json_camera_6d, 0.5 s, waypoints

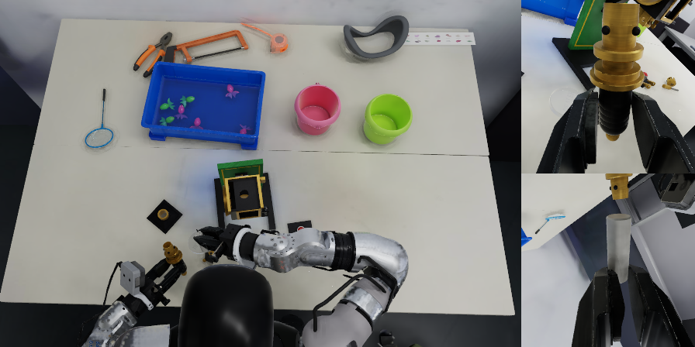R -113 119 843, -86 -11 50, -46 60 -65, 14. L -182 194 946, 63 -62 47, 74 31 -60, 25. Camera 1079, 1 -35 -94
{"right": {"position": [-0.113, 0.119, 0.843], "rotation": [0.230, 0.790, 0.568, -0.458, 0.603, -0.653], "gripper": 0.014}, "left": {"position": [-0.182, 0.194, 0.946], "rotation": [-0.225, -0.723, -0.653, 0.743, 0.306, -0.595], "gripper": 0.025}}

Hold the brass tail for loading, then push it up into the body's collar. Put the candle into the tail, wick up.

{"right": {"position": [-0.177, 0.113, 0.857], "rotation": [0.247, 0.734, 0.632, -0.391, 0.673, -0.628], "gripper": 0.000}, "left": {"position": [-0.182, 0.195, 0.946], "rotation": [-0.225, -0.722, -0.654, 0.745, 0.305, -0.593], "gripper": 0.000}}
